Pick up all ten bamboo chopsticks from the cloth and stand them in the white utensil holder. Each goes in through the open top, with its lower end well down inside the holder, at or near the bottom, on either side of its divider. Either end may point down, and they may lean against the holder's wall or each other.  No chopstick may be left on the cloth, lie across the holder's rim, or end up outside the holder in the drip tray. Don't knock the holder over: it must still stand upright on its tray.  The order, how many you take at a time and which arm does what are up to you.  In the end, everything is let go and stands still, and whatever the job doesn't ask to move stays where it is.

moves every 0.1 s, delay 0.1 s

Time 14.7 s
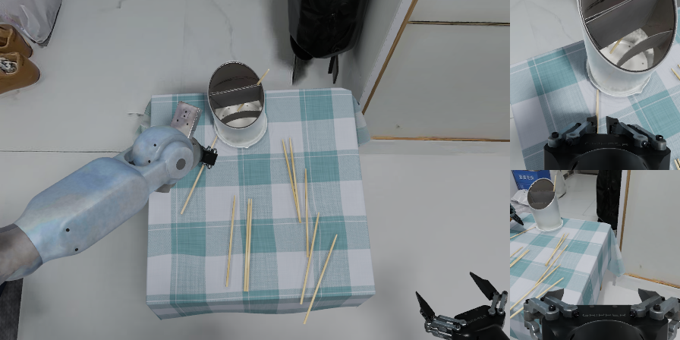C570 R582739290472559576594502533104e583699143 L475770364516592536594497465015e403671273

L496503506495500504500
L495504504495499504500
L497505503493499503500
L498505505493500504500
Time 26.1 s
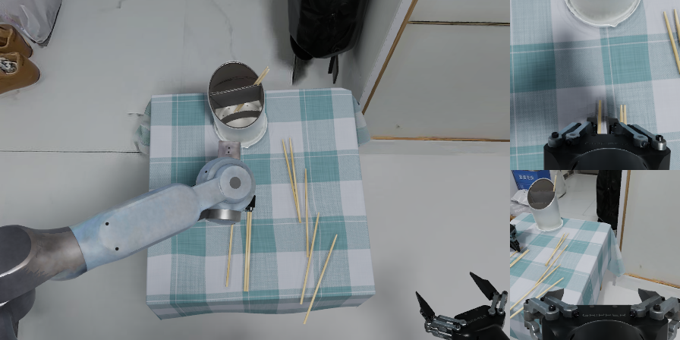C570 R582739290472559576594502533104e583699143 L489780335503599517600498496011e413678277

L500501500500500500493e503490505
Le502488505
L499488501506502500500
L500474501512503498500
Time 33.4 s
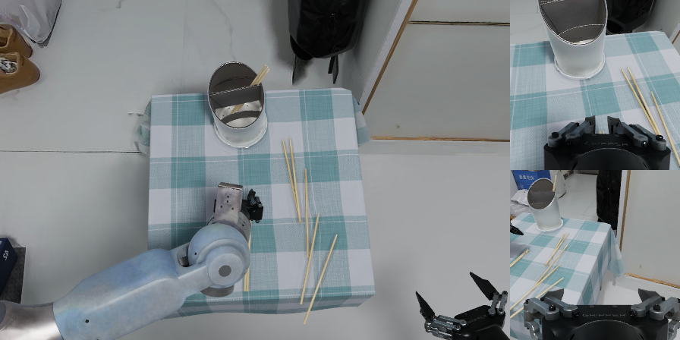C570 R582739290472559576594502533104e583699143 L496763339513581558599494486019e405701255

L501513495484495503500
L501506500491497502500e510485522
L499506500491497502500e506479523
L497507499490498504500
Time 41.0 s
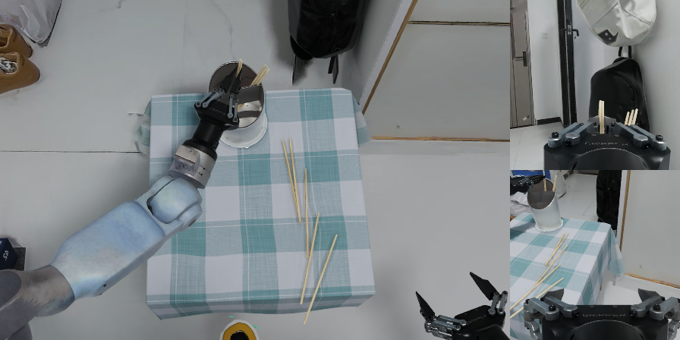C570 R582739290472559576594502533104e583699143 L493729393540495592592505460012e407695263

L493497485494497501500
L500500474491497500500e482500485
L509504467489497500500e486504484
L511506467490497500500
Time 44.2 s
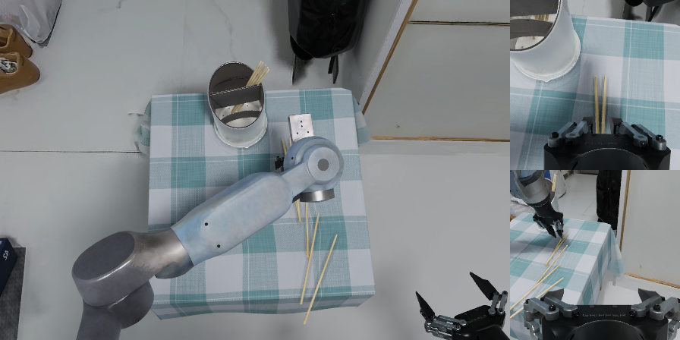C570 R582739290472559576594502533104e583699143 L520773357497594535599498515024e449696278

Le500495503
L499499501
hold
hold
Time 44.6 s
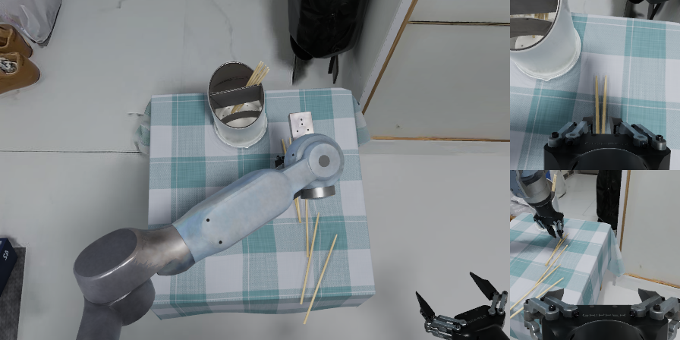C570 R582739290472559576594502533104e583699143 L520773357497594534599498516024e450695279

L500506500
L500512500
L499517499
L499518498e501495503
L499512498e499491505
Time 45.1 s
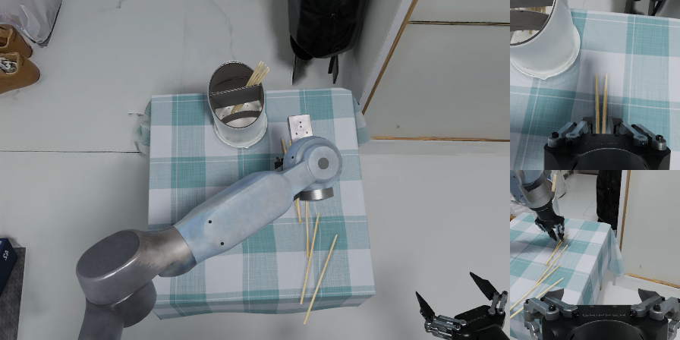C570 R582739290472559576594502533104e583699143 L520778357497594533599497516024e450696279

L497505502
L497503501501500501475
L497502500501499501475
L497502499500500501485e499493504
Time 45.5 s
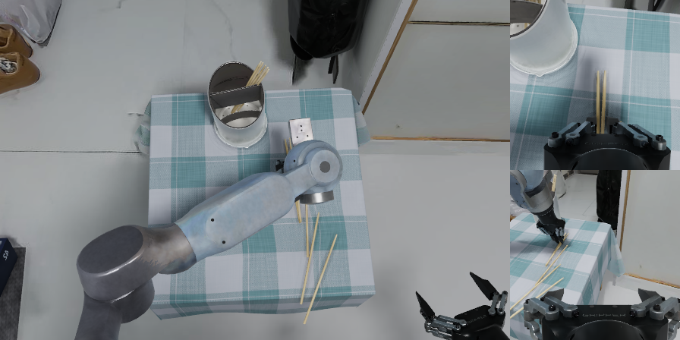C570 R582739290472559576594502533104e583699143 L520779357497594534599498516011e450694280

L499502499500500500493e499491505
L498490501508501501493
L498477501515502502493
L503471498517504501493
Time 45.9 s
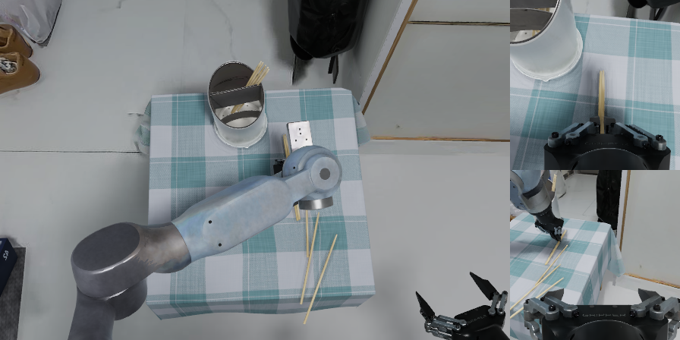C570 R582739290472559576594502533104e583699143 L518776359495591542599498516007e447692281

L505469498517505501493
L501468500517505501493
L500467502518504501493
L497465504518504501493
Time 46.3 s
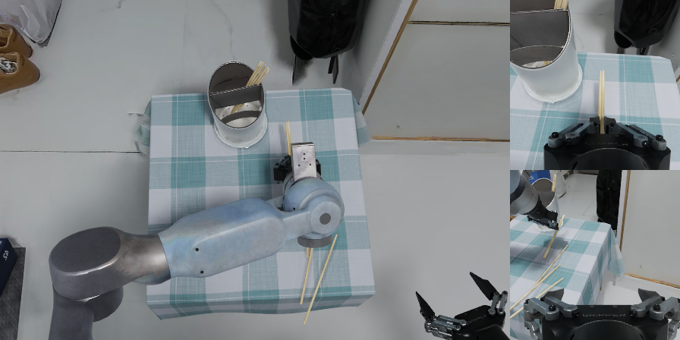C570 R582739290472559576594502533104e583699143 L518763360495577564599497511008e439691280

L497466504517505501493
L494464508518504502493
L493464510518504502493
L491464513517504501493
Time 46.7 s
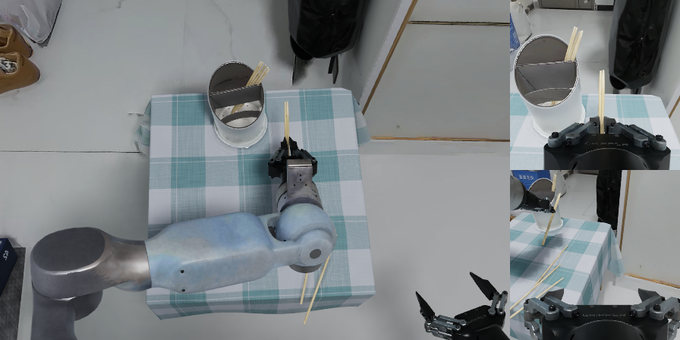C570 R582739290472559576594502533104e583699143 L516747364497556583600498505008e433689280

L487462517518503501493e482498495
L485461520518503502493e481501493
L484466520516503501493
L481464525517504501493
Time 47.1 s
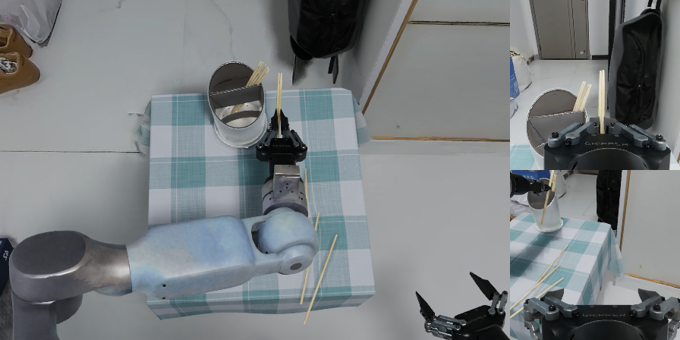C570 R582739290472559576594502533104e583699143 L510730372499531595600500500008e426688279

L479463528518504502493
L478465529518503502493e483498494
L478468529517503502493e486502493
L477474528516502501493
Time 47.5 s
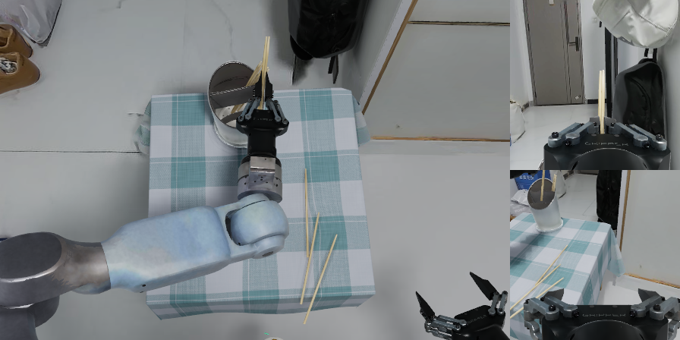C570 R582739290472559576594502533104e583699143 L503713383505504600600504495008e419685277

L479475527518502501493
L484479523518503502493
L485483520517503502493
L491493512509501501493e503506498
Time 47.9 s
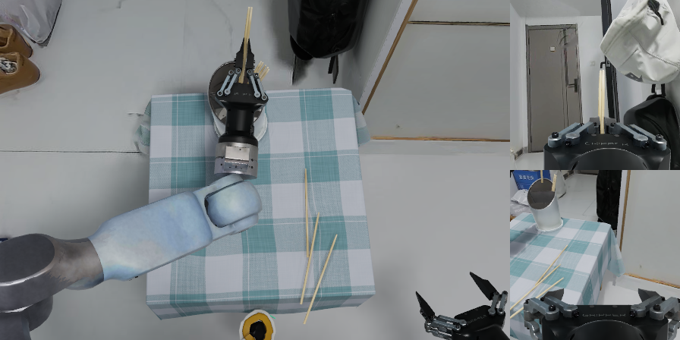C570 R582739290472559576594502533104e583699143 L495701392509478597599507493008e418686276

L497502504e501506498
L502503500
L503500500
L503500500
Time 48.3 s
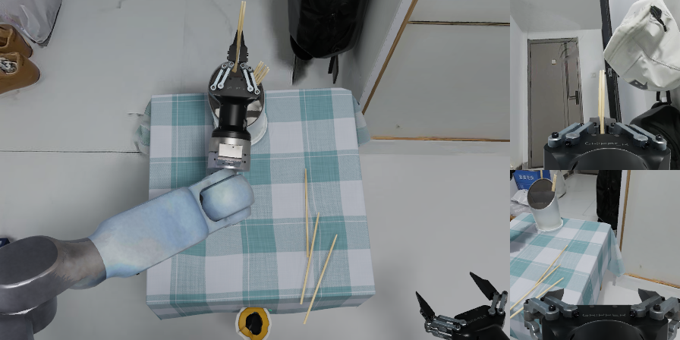C570 R582739290472559576594502533104e583699143 L493700394509473596599509494008e418688275

L503501500
L502501500
hold
hold
hold
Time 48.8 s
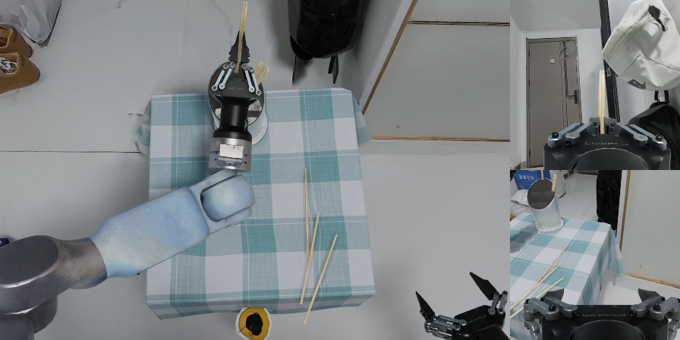C570 R582739290472559576594502533104e583699143 L494700394509473596599508493008e419688275

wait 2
L498515499
L496530498
L496530498
L496532498e505524487
L496533498e507528484
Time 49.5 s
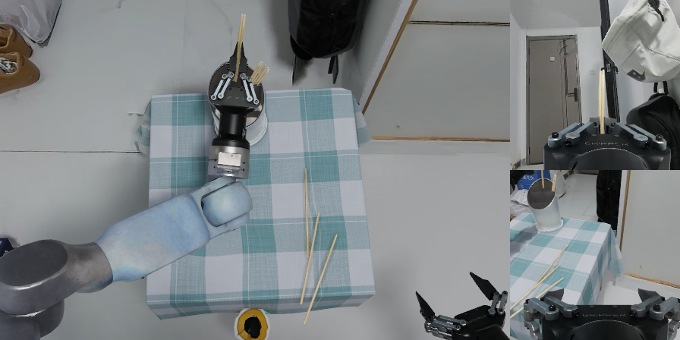C570 R582739290472559576594502533104e583699143 L493709394510473596599508492008e421692274

L492538498
L493537498
L494536498
L495536497e512526483
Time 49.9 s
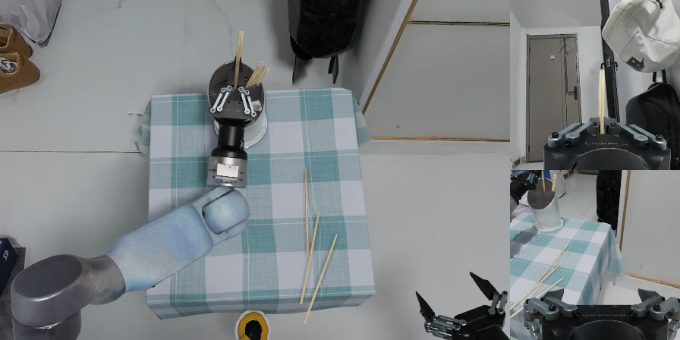C570 R582739290472559576594502533104e583699143 L492721393509473596599507492008e425700270

L495532497e511526482
L491529498
L494518500500500500514
L497510500500500501513
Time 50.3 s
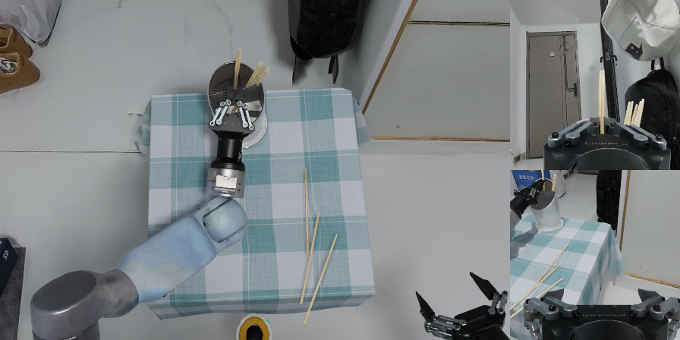C570 R582739290472559576594502533104e583699143 L491733392510473596599508492008e429708265

L497504491497500501510e487508487
L499503480493500501500e474507481
L499504470490500501500
L506503465489502501500
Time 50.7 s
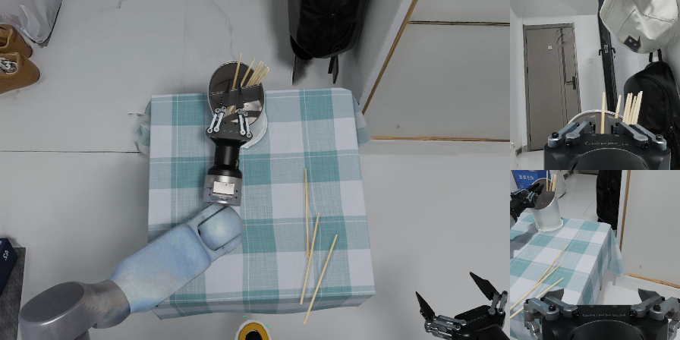C570 R582739290472559576594502533104e583699143 L490735388510480597599510491019e424710260

L510503462488503501500
L513505462488502501500e478504480
L516506463489502501500e485507480
L515507463489502500500
